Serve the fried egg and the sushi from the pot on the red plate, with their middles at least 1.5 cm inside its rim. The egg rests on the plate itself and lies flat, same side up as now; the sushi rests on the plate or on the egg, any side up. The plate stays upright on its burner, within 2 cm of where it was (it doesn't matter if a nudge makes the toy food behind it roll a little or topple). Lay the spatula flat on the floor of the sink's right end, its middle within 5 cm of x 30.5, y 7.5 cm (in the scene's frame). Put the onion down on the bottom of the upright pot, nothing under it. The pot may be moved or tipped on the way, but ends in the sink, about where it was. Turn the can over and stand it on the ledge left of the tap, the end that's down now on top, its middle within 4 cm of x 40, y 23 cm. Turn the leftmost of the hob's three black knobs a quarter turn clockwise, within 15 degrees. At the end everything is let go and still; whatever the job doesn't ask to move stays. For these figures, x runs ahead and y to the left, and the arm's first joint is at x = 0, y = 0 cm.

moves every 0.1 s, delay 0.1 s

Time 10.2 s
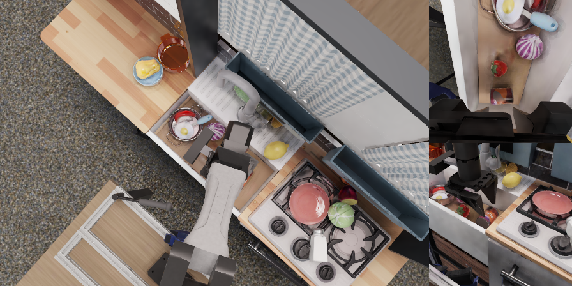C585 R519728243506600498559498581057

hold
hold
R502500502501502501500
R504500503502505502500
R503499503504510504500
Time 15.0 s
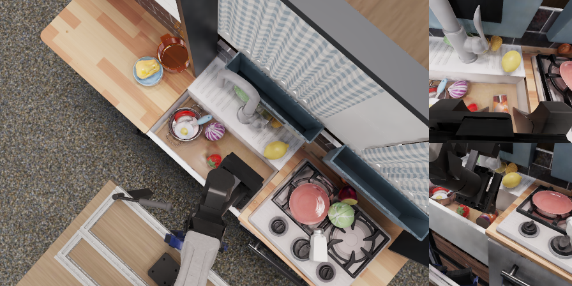C585 R517729244552570549575491434057

R506517503
R507512505502502500500
R507511505
R506512503
R506512502
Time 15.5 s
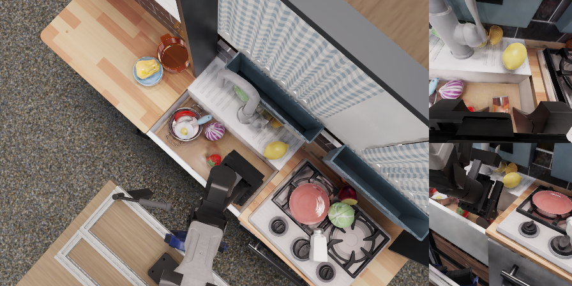C585 R519735245552570548574491434057

R506512502
R505512502
R504509501
R504506501
R503504501
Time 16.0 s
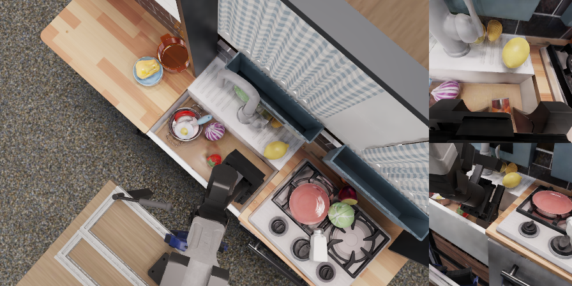C585 R520738246553570548574491433057

R503504500
R502505499
R502505499
R501504499
R500502501
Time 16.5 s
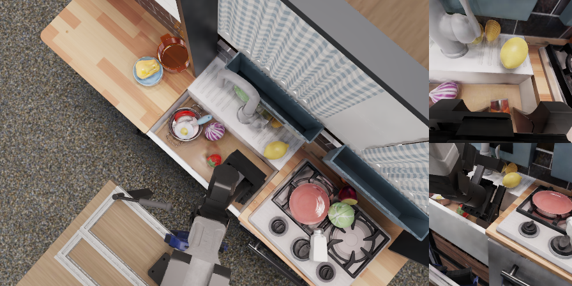C585 R520738245553570548573491432057

R500500502
R500500502
R501499502
R501499502
R501499502
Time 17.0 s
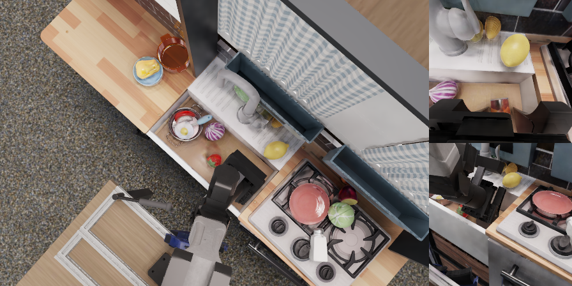C585 R520739245552571548573491433057

R501499502
hold
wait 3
R500500500500501500492
R500500500500501500492
R500500500500501500483
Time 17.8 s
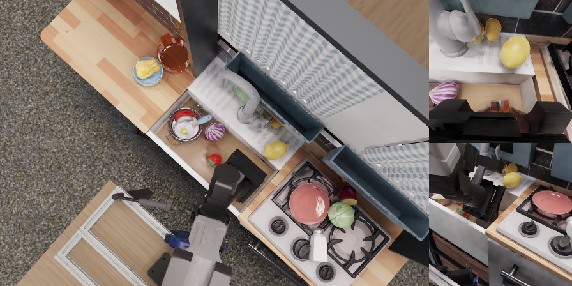C585 R520739246552571548574491433048

R500500499500501500483
R500500499500501500486
R500500499499501500488
R500500499499501500492
R500500499499501500492
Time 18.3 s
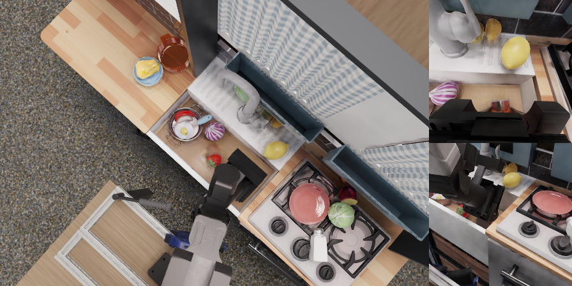C585 R520739246552570548574492433042

R499501498499500500492
R499502497
R501497500
R502493504
R501484505499497501490
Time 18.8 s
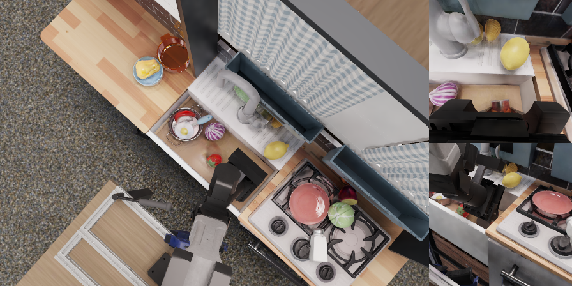C585 R521739246552571547573491432042

R500474506500495501490
R496466505500488503490
R494464505499483504490
R490468502497477506490
R486472499494473508490
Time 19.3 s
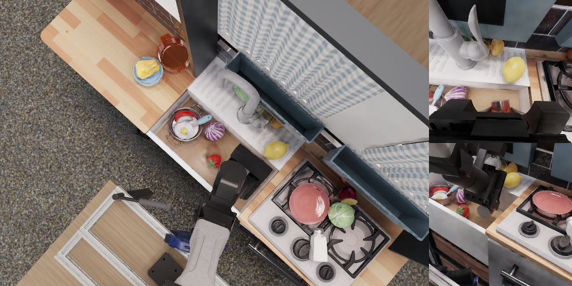C585 R521728249547571552578493438042

R483477496492470509490
R481479496491469509490
R479483497489469508490
R478486498488469508490
R478490499486469506490
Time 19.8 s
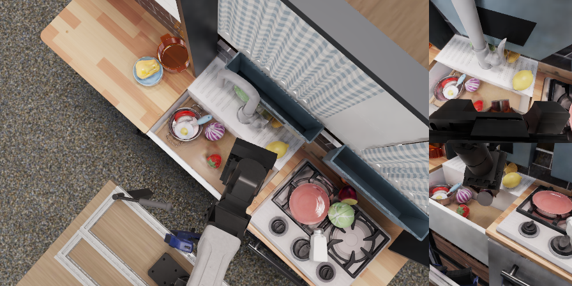C585 R519718250524579556593496464042

R479495499485470505490
R479500497483471504490
R480502495482471503490
R479500496482471502490
R480498497483471501490
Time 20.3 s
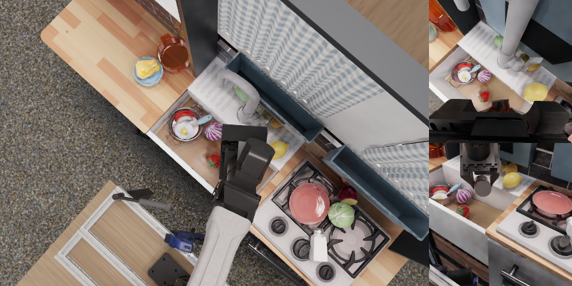C585 R515714253505589546600497496042

R482497497483472500490
R483496497483472499490
R484496497483473498490
R486496497484473497490
R488496496484473495490
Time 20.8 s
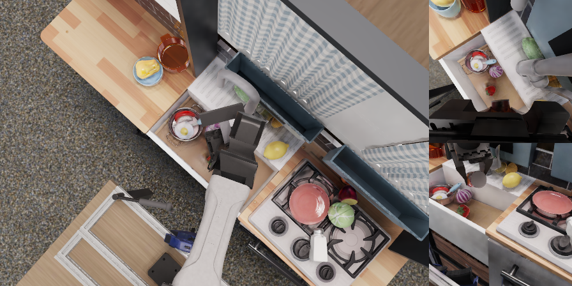C585 R510712256494596529596498528042

R490496496484473494490
R491496497484474493490
R492495498485474492490
R493495498486474491490
R494494499486474490490
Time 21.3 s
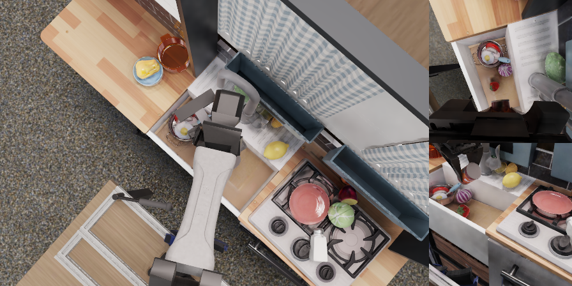C585 R506710258495599510582498557042

R495495503487474489490
R496496506487475488490
R498497510488475487490
R499498513488476486490
R500498516489476485490
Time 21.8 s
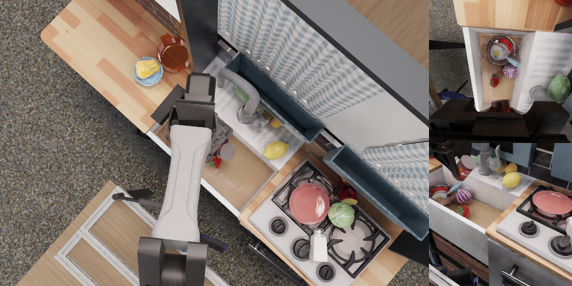C585 R503708262508600495561498579042

R500498517490477484490
R501498518491477483490
R501497519491477483490
R501497521493476482490
R501497522494476482490
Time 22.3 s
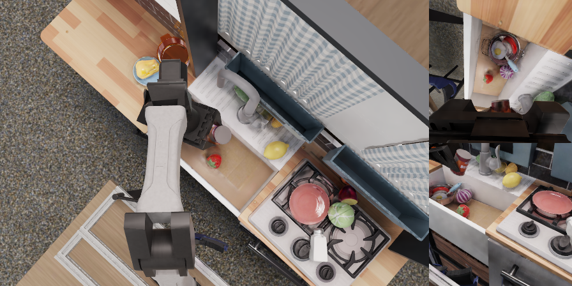C585 R502708270529595490537498593042

R502498524495476481490
R503498528496477481490
R507501535498478480490
R509503539500479481490
R508502533501484486490
